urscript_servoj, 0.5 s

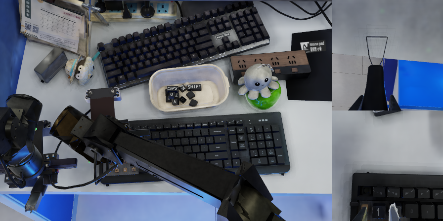R joints 60 145 135 -59 28 52, 346 149 59, 53 3 -85, 6 -100 1, 21. L joints -5 83 59 -68 0 -9, 224 282 84, -9 -1 -100, 8 -100 0, 24. Camera 4 4 878, 43 3 -90, 0 -100 -3
servoj([1.0513, 2.5320, 2.3522, -1.0319, 0.4898, 0.9021]) # right
rq_move(193) # right
servoj([-0.0810, 1.4523, 1.0259, -1.1849, 0.0026, -0.1548]) # left
rq_move(186) # left

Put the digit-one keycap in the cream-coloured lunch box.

servoj([1.0598, 2.5459, 2.3298, -1.0083, 0.5140, 0.9126]) # right
rq_move(191) # right
servoj([-0.0810, 1.4518, 1.0259, -1.1860, 0.0026, -0.1543]) # left
rq_move(255) # left
